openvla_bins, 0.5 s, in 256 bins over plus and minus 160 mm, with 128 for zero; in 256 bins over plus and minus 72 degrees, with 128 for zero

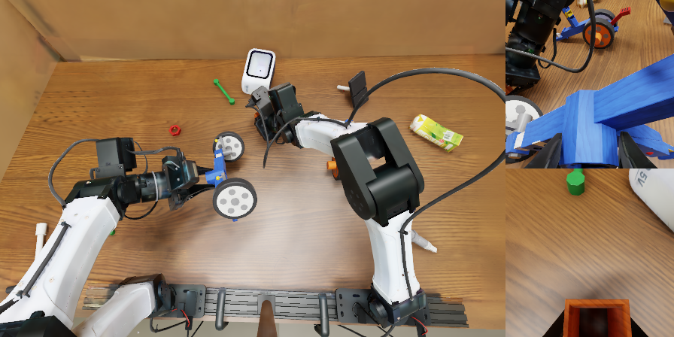R 26 -147 840, -40 -21 89, 76 -62 19, 27. L -97 23 608, 87 -13 47, 27 93 -26, 33. Camera 748, -5 -38 -92

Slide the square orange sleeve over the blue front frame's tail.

127 149 61 133 111 139 16 117 120 119 83 131 107 30
